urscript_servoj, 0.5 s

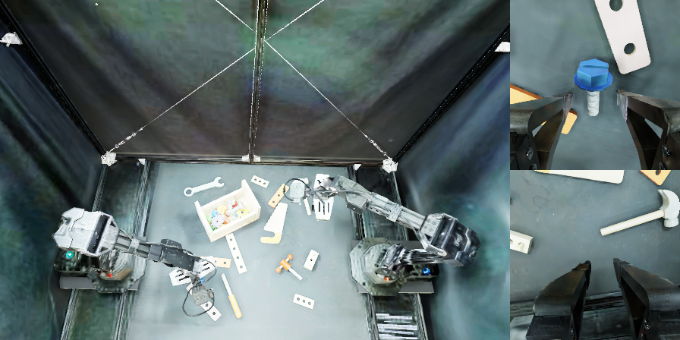R joints -36 -14 28 0 67 -31, 179 -224 166, 9 11 -99, 99 -8 8, 22. L joints -8 4 43 0 44 58, -30 188 13, 1 1 -100, -40 92 1, 42. Camera -225 26 1227, 45 -3 -89, 1 -100 4
servoj([-0.6234, -0.2450, 0.4898, 0.0028, 1.1663, -0.5418]) # right
rq_move(160) # right
servoj([-0.1415, 0.0658, 0.7436, 0.0062, 0.7623, 1.0077]) # left
rq_move(72) # left

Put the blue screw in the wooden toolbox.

rq_move(159) # right
servoj([-0.1418, 0.0581, 0.7433, 0.0076, 0.7686, 1.0065]) # left
rq_move(255) # left
